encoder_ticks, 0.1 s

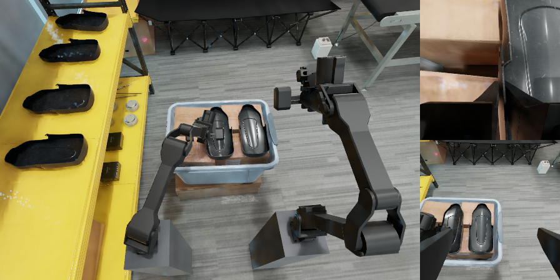R joints 0 69 74 -45 1 0, 348 -250 310, 76 -1 -65, 0 -100 1, 86. L joints -24 167 111 -7 -9 -20, 531 43 -185, 47 -4 -88, -4 -100 2, 4. Camera -125 36 860, 52 -1 -86, -7 -100 -3
2052,2835,2886,1537,2057,2044,86,1773,3951,3309,1971,1942,1820,4

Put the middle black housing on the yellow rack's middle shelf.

2052,2835,2886,1537,2057,2044,86,1773,3934,3298,1965,1942,1819,0
